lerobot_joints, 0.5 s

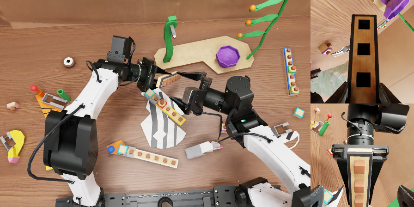R joints 17 76 37 23 -43 -49, 331 -36 246, 50 85 -18, 72 -29 63, 77. L joints -16 111 82 -29 58 -81, 391 -11 182, 2 -89 -45, 73 -30 61, 31. Camera 44 46 888, 34 -2 -94, -6 -100 0
{"right_j1.pos": 17.5, "right_j2.pos": 76.2, "right_j3.pos": 36.8, "right_j4.pos": 23.4, "right_j5.pos": -42.6, "right_j6.pos": -49.3, "right_grip.pos": 82, "left_j1.pos": -15.8, "left_j2.pos": 111.4, "left_j3.pos": 82.0, "left_j4.pos": -29.3, "left_j5.pos": 58.0, "left_j6.pos": -81.3, "left_grip.pos": 33}

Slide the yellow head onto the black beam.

{"right_j1.pos": 17.7, "right_j2.pos": 76.6, "right_j3.pos": 36.1, "right_j4.pos": 23.8, "right_j5.pos": -42.5, "right_j6.pos": -49.2, "right_grip.pos": 83, "left_j1.pos": -15.7, "left_j2.pos": 111.5, "left_j3.pos": 81.4, "left_j4.pos": -28.3, "left_j5.pos": 60.4, "left_j6.pos": -81.4, "left_grip.pos": 0}
